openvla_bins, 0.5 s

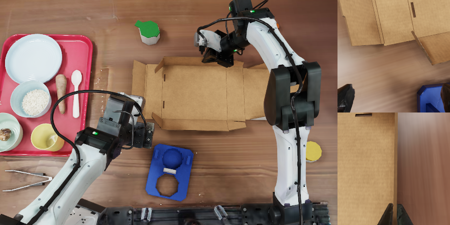R 118 -169 950, -57 26 78, 3 -94 34, 2. L -86 45 846, 27 -8 96, 95 16 -26, 82. Camera 905, -1 -29 -96

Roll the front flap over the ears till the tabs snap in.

128 128 128 128 128 128 0 105 96 151 107 157 99 152
